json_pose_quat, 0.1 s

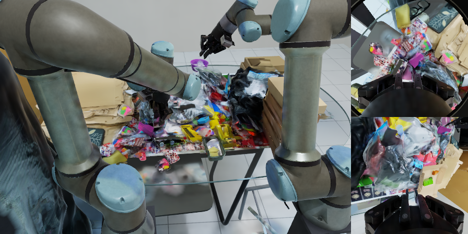R 712 -55 234, 32 46 -83, -13 89 44, 20. L 416 179 103, 10 7 -99, 86 50 12, 32. Camera -465 227 784, 79 -10 -61, -13 -99 0
{"right": {"position": [0.712, -0.055, 0.234], "rotation": [0.171, -0.027, 0.957, 0.234], "gripper": 0.020}, "left": {"position": [0.416, 0.179, 0.103], "rotation": [0.027, 0.496, 0.866, 0.054], "gripper": 0.032}}

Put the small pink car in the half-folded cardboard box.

{"right": {"position": [0.712, -0.055, 0.233], "rotation": [0.172, -0.027, 0.956, 0.235]}, "left": {"position": [0.444, 0.183, 0.160], "rotation": [0.029, 0.523, 0.850, 0.054], "gripper": 0.000}}
